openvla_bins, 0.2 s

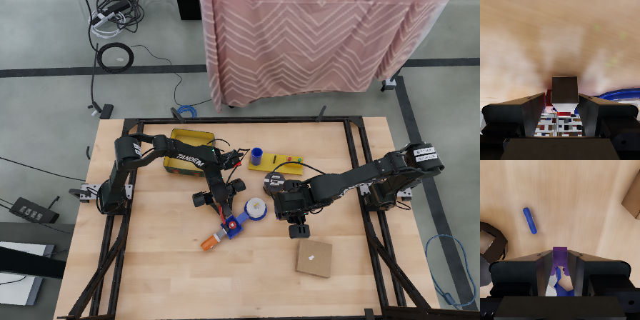R 163 184 970, -25 42 87, 5 90 -42, 15. L -56 179 1028, 26 91 32, 93 -32 16, 40. Camera 1019, 0 -43 -90

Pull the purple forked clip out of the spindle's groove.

143 132 144 128 107 76 0 128 128 128 128 128 128 0
